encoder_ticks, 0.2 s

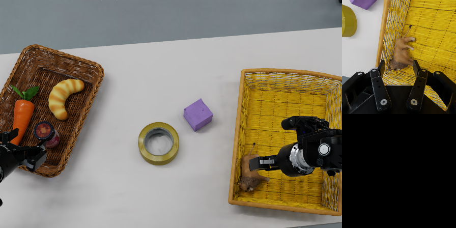R joints 78 -45 -15 93 -32 26 -23, 345 -193 99, 14 35 -93, 3 -94 -34, 62. L joints -42 69 -23 -84 -79 18 16, 439 375 162, 64 -30 -71, 43 90 1, 74. Camera 99 56 1167, 35 -2 -94, -7 -100 0
2930,1531,1874,3108,1680,2346,1781,62,1566,2837,1786,1096,1147,2248,2231,74

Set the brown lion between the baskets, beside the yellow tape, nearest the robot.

2921,1520,1870,3106,1696,2338,1777,63,1566,2837,1786,1096,1147,2248,2231,74
